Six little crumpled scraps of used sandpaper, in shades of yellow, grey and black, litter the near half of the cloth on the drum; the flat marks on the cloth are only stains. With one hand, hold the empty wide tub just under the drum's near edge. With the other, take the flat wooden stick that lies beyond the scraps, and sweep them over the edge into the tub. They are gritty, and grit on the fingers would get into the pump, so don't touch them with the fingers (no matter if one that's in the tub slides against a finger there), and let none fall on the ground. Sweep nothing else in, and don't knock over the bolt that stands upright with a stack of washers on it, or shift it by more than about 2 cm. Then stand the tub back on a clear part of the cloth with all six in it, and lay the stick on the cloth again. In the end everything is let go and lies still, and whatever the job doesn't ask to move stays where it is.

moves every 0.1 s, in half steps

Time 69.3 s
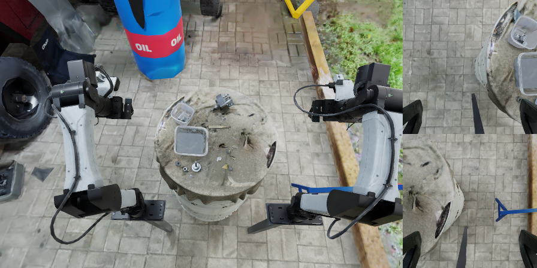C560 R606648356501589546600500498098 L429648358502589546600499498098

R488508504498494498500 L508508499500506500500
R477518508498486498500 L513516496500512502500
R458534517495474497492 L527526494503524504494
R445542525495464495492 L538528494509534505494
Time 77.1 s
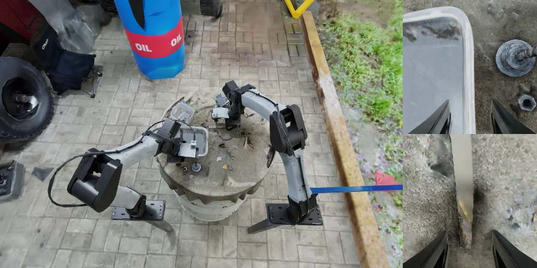C560 R533720388483598499498500600044 L484714344543589516495520402041

R503502491 L500500500500502500460
R501496494 L500500500500502500460
R501496494497500496485 L500500500500502500484
R500496498498500498485
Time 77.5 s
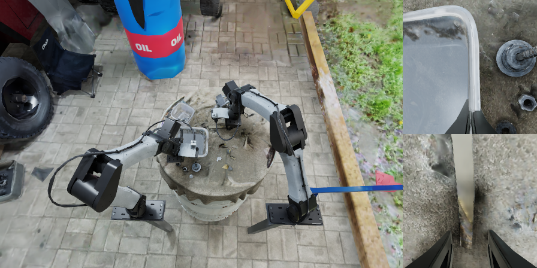C560 R533720388483599499498501600033 L484713345543589516495520402002

R500496498500500498493
R499494504
R499494504
R499494504
R501494504502500500470
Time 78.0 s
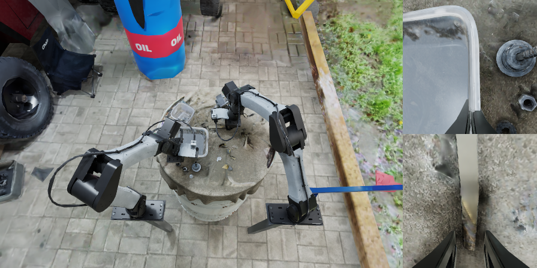C560 R533721387483599498497502600020 L484713345543589516495520402002

R501492504502500500470
R501494504502500500490
R501494504502500500490
R501494506502500500490
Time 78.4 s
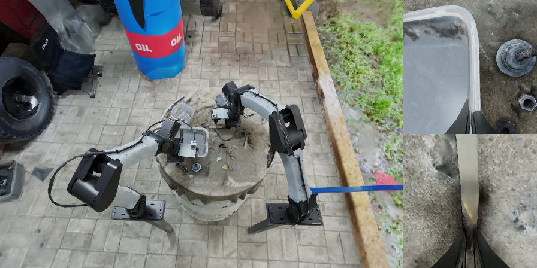C560 R533721387483599498497502600011 L484713345543589516495520402002

R501494506 L500470500
R501496504 L500440502
R502490502 L504412510
R502482502 L509392519512498496499
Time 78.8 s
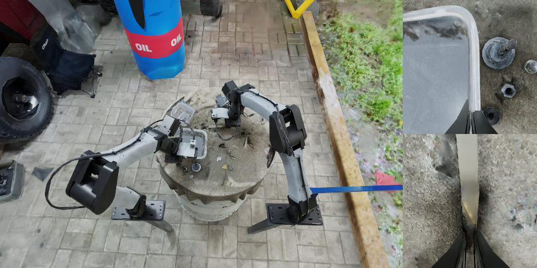C560 R533720387484599498497502600011 L483708341539591509493513401002

R501476504 L515384528515498493499
R504474499502504500490 L519392505517498493499
R507474493502506500490 L525404480515496493499
R510472488502508500490 L525418468513496494499
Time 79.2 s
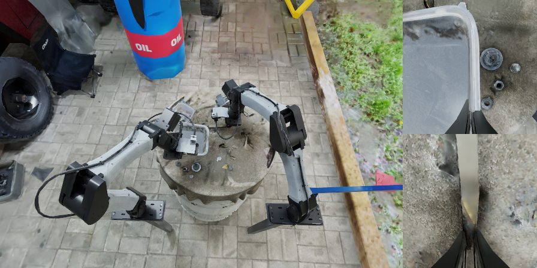C560 R533718387484599497498502600011 L484695339540591511491515402002

R515472479502510500490 L530438459511490494499
R520472472502514500490 L530458447509488494499
R520472472504516501490 L528472433508486497499
R513472482507512503490 L512488449504484499499
